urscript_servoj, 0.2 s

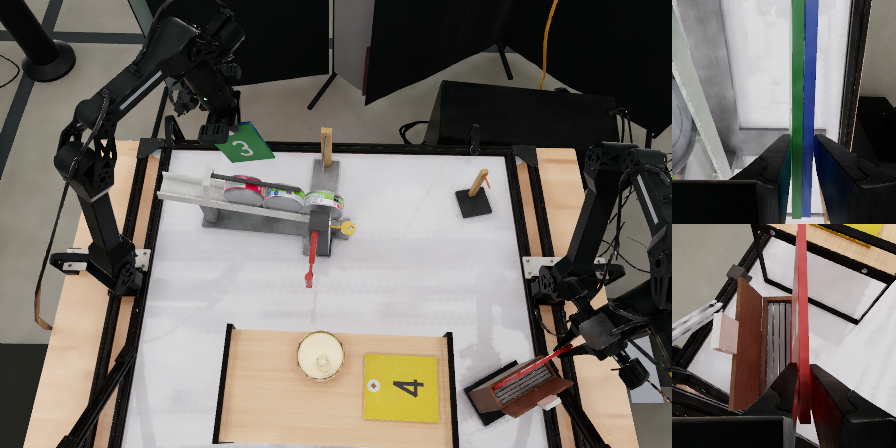R joints 87 52 63 -79 29 55, -164 -368 253, -31 51 -80, 88 46 -5, 5. L joints 55 108 107 -83 11 -122, 286 218 215, -2 -23 -97, 100 -6 -1, 10. Camera -303 12 1066, 40 -1 -92, 2 -100 1
servoj([1.5265, 0.9108, 1.1018, -1.3722, 0.5090, 0.9560]) # right
rq_move(239) # right
servoj([0.9641, 1.8793, 1.8718, -1.4471, 0.1957, -2.1283]) # left
rq_move(223) # left

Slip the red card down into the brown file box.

servoj([1.4906, 0.9403, 1.1122, -1.3625, 0.4794, 0.9148]) # right
rq_move(255) # right
rq_move(255) # left
